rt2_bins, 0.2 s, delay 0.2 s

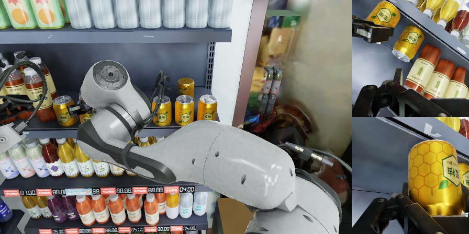R 456 410 63, 50 58 -64, -74 67 3, 66. L 281 491 142, 81 17 -57, -48 74 -47, 89. Camera -108 2 474, 81 16 -57, 19 -98 0

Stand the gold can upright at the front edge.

0 129 130 124 127 126 128 179 128 128 128 128 128 128 0
